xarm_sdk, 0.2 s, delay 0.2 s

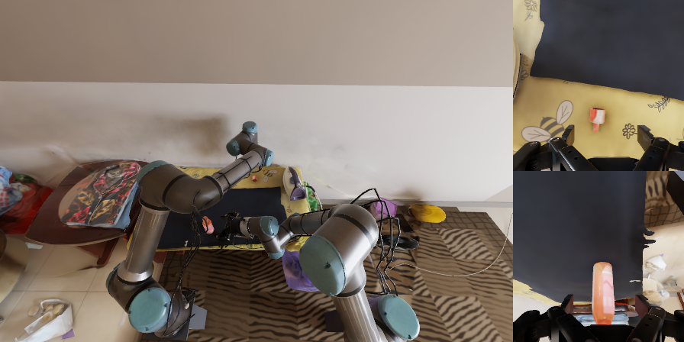R 341 249 153, 22 81 -55, -97 26 0, 87. L 696 94 153, -8 -2 -100, -20 98 0, 87. Camera -49 54 1049, 64 1 -77, 2 -100 0
right.set_servo_cartesian([341.5, 248.6, 153.0, -179.8, 56.6, -104.9])
right.set_gripper_position(848)
left.set_servo_cartesian([696.1, 94.2, 152.5, -179.9, -4.5, -168.2])
left.set_gripper_position(848)

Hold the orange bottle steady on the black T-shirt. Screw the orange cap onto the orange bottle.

right.set_servo_cartesian([341.5, 248.6, 152.8, -179.8, 56.6, -104.9])
left.set_servo_cartesian([697.0, 86.9, 140.2, -180.3, -5.0, -167.8])
